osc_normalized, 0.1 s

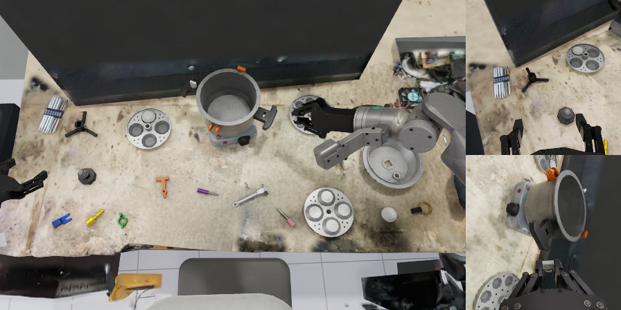R 484 -146 174, 37 74 -57, 53 33 78, 15. L 362 444 170, 76 -28 -58, -35 -94 -2, 72. Camera 146 0 849, 34 0 -94, 0 -100 0

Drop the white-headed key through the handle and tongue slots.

[0.032, 0.038, 0.024, 0.091, 0.095, -0.094, 1.00, 0.000, 0.000, 0.000, 0.000, 0.000, 0.000, -1.00]
